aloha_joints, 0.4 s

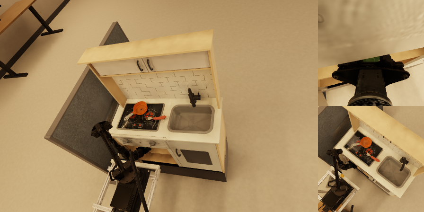R joints 48 74 31 -118 56 2, 239 89 -204, 70 -30 -64, -22 -95 21, 33. Camera -175 -510 890, 51 42 -75, 27 -91 -32
[0.835, 1.293, 0.540, -2.060, 0.982, 0.037, 0.59]

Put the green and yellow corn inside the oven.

[0.871, 1.468, 0.365, -2.191, 1.247, 0.225, 0.36]
